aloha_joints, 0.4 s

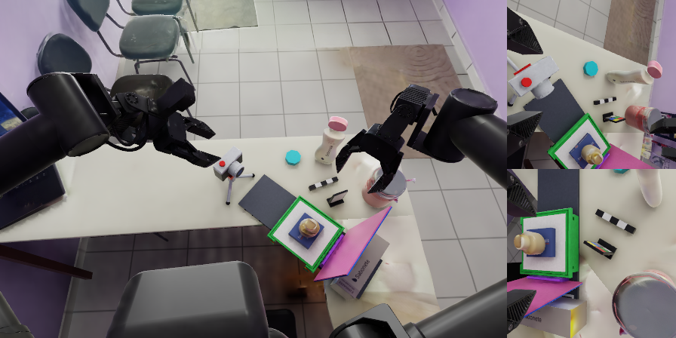R joints 44 -120 -31 -86 150 41 -78, 391 -340 212, -26 23 -94, -66 -75 0, 84. L joints -92 46 -75 -109 69 60 -31, 473 13 260, 13 -63 -77, -98 -20 1, 69. Camera 81 -72 919, 45 -2 -89, -4 -100 0
[-1.609, 0.795, -1.304, -1.896, 1.196, 1.042, -0.533, 0.67, 0.761, -2.086, -0.535, -1.504, 2.611, 0.709, -1.369, 0.81]

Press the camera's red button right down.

[-1.636, 0.810, -1.294, -1.900, 1.205, 1.060, -0.553, 0.68, 0.761, -2.086, -0.535, -1.504, 2.611, 0.709, -1.369, 0.82]
